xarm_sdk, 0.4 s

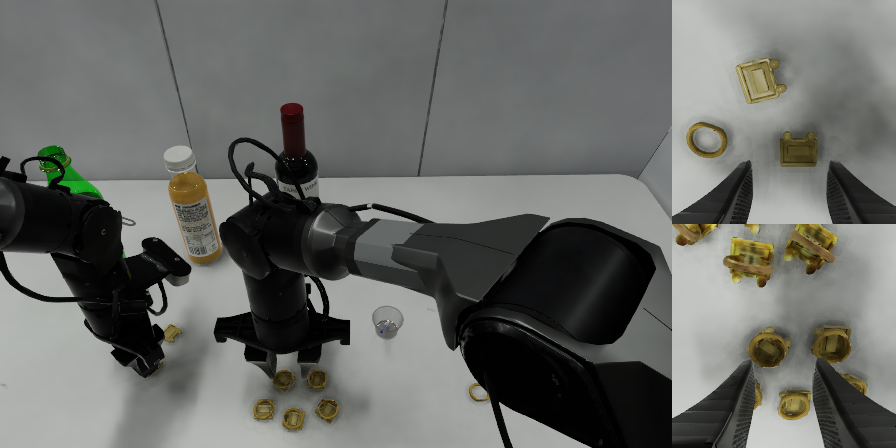R 293 29 43, -2 -1 -100, -4 -100 1, 31. L 313 218 31, -2 1 -100, -66 -75 0, 41. Camera -8 -31 561, 72 1 -69, 1 -100 0
right.set_servo_cartesian([293.3, 29.4, 42.6, 179.3, 0.9, -2.1])
right.set_gripper_position(261)
left.set_servo_cartesian([313.4, 218.2, 31.4, 179.7, 1.2, -41.6])
left.set_gripper_position(343)

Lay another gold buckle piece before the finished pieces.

right.set_servo_cartesian([324.2, -75.7, 72.9, 179.1, 0.9, -11.4])
right.set_gripper_position(257)
left.set_servo_cartesian([314.3, 212.2, 12.6, 179.8, 1.2, -41.6])
left.set_gripper_position(348)
